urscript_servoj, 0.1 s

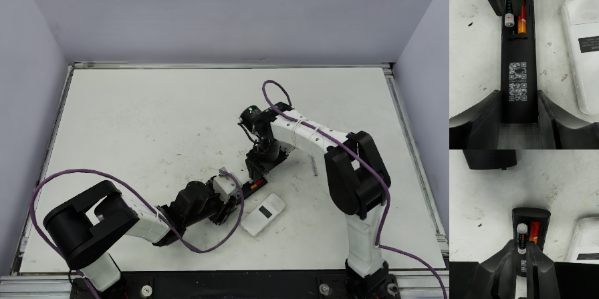R joints 33 119 90 -62 2 86, 305 -66 37, 1 -4 -100, -79 -61 1, 8. L joints -51 96 23 45 3 0, 235 11 19, 53 -71 -46, -80 -60 0, 40. Camera -153 26 947, 51 0 -86, -1 -100 0
servoj([0.5799, 2.0748, 1.5719, -1.0877, 0.0411, 1.4976]) # right
rq_move(232) # right
servoj([-0.8890, 1.6683, 0.4048, 0.7809, 0.0439, 0.0023]) # left
rq_move(142) # left

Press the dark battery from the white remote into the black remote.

servoj([0.5835, 2.0850, 1.5713, -1.0868, 0.0386, 1.4924]) # right
rq_move(255) # right
servoj([-0.8881, 1.6832, 0.3895, 0.7103, 0.0357, 0.0018]) # left
rq_move(199) # left
